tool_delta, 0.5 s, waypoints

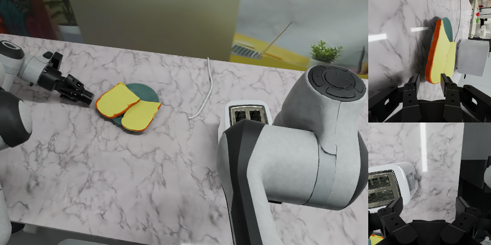R 182 633 235, -1 100 0, -15 0 -99, 85. L -331 880 603, 85 47 -25, 46 -88 -9, 36. Camera 931, 0 87 50, 100 0 0

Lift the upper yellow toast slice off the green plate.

L506488505499501504500
